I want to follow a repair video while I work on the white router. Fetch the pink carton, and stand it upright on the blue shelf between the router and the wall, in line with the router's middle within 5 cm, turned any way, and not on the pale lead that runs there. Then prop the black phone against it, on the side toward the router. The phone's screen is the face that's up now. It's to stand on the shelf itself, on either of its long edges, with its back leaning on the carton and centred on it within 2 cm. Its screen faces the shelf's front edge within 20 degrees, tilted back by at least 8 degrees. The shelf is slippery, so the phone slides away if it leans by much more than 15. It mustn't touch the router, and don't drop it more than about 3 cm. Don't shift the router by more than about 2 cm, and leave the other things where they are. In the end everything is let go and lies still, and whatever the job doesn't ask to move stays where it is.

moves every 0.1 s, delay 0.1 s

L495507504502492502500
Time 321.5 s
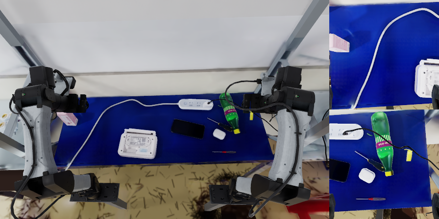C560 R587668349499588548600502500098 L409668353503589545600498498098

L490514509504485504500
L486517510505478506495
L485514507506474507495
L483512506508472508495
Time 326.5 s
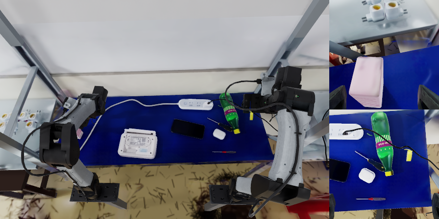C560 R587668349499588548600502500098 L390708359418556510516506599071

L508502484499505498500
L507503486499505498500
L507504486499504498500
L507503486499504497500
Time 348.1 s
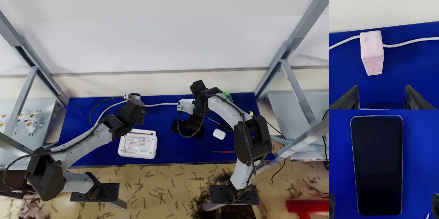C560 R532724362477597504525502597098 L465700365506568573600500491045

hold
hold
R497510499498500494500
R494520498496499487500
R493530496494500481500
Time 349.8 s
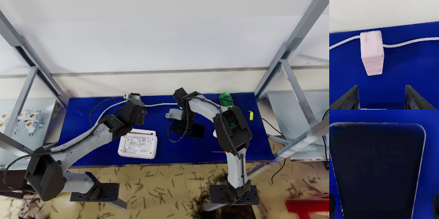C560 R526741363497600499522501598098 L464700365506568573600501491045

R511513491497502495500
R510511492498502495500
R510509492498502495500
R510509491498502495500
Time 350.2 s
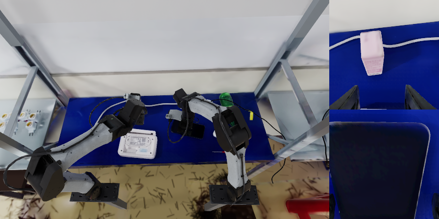C560 R526742363497600499522502598098 L464700365506568573600501491045

R510509491498502495500
R510509491498502496500
R508506494498502497500
R505503497
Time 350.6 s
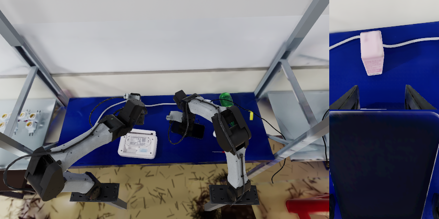C560 R527744362499600498523502597098 L464700365506568573600501491045

R504502498
R504502498499501499460
R504502498499501499460
R502501498499500500460
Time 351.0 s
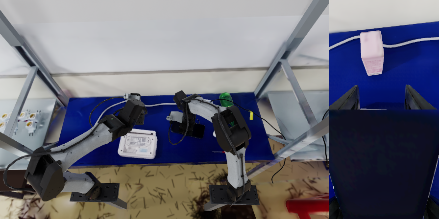C560 R528744362501600498523501597081 L464700365506568573600501491045

R502501498499500500460
R501501498499500500460
R501501498
R501501498
R501501498
R501501498
R501501498
R501501498
R501501498
R501501498
R500486498499501500490 L502499498499501499500
R500471497499502501490 L504499495498503497500
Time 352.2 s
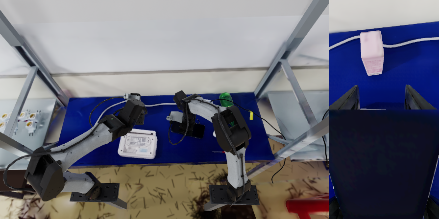C560 R528744362501600498523502597081 L464700365506568573600501491045

R498457500500503502490 L506498494498504495500
R493459508504503504490 L506499494497504496500
R484454517508509511490 L508500492496506495500
R479448518509515516490 L510501489495507493500
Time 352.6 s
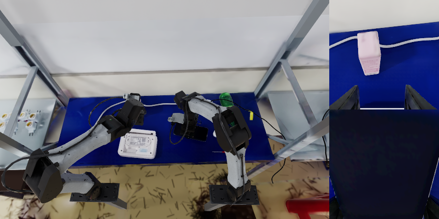C560 R531741356506599489527509596081 L465699364510568573599497489045

R478448515508520519490 L512500487495508492500
R477450515508522520490 L513500486494509491500
R477455513506523520490 L513501486493509491500
R478459511505524520490 L513502485493509491500
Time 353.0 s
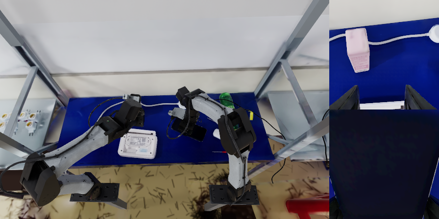C560 R528734357495599490540511591081 L468698362518569570598491483045

R478461510504524520490 L512502485493509491500
R480462506503524520490 L511502485493509491500
R481463503502524520490 L511501485493509490500
R481462503502524520490 L512501485493509490500
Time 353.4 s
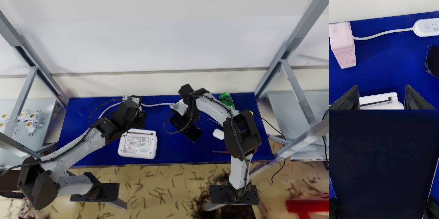C560 R523729357478597494561518577081 L471697358531569565595481475045

R481461503502524520490 L513501485493509490500
R481461504502524520490 L513500486493509490500
R482461503501524520490 L513499486493509490500
R482461503501524520490 L513498486493509489500
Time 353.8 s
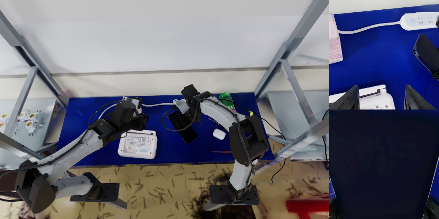C560 R519726356465594500574528561081 L473697355541569559591472470045

R483461503501524521490 L514498486493509489500
R483460502501524521490 L514498486494509489500
R483460501500523520490 L514497485494509489500
R482460501500523520490 L513497485493510489500
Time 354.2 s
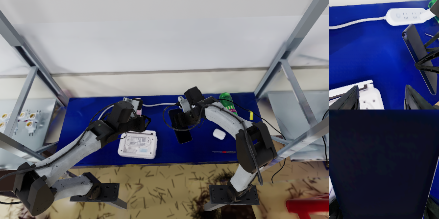C560 R516722356453588510582539540081 L476697352551568553586463465045

R482460502500523520490 L513497485493510489500
R481460499500522520490 L514497485494510489500
R481460499500522520490 L514497484494510489500
R482459499500522520490 L513496485493509489500
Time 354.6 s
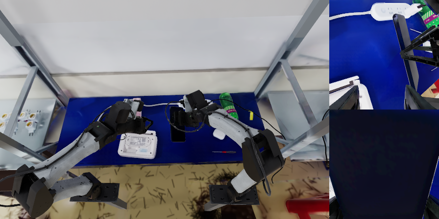C560 R513718356445581521583552519081 L479696349561564546579454460045

R487464501501516515490 L510497488494507492500
R489465502501515513490 L509497489495507492500
R489466504503515513490 L509497489495507493500
R488465504504515513490 L509497489495507493500
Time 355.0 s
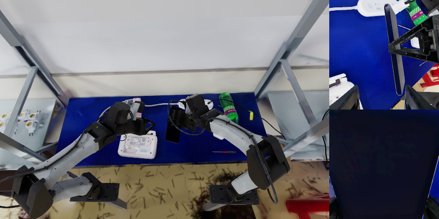C560 R510715355441576528580561503081 L481695346567562541574448458045

R489464504504514513490 L509497489495507493500
R490464505504514513490 L508497490495506493500
R491464505505514513490 L508498490495506493500
R492465504505512511490 L507497491496505493500
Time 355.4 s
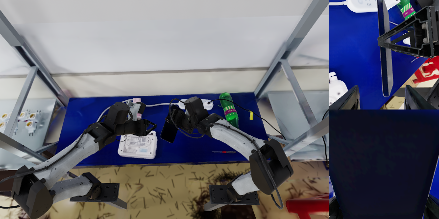C560 R507713354439571536573568489081 L483695344573559536568442456045

R493466505506508509490 L505498492496504495500
R495468506507505507490 L503499494497503496500
R495469506507502506490 L502499496497503497500
R495469506508501506490 L502499496498503498500
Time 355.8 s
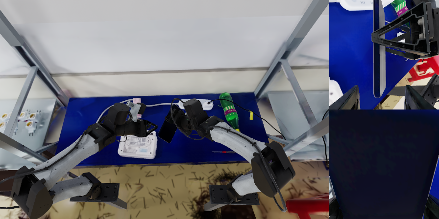C560 R506712354440570539569570482081 L484695343575557533566439455045

R494469505508500506490 L502499497498503498500
R494469505508500505490 L502499497498502499500
R495473505507499504490 L501500498
R495480505506499503490
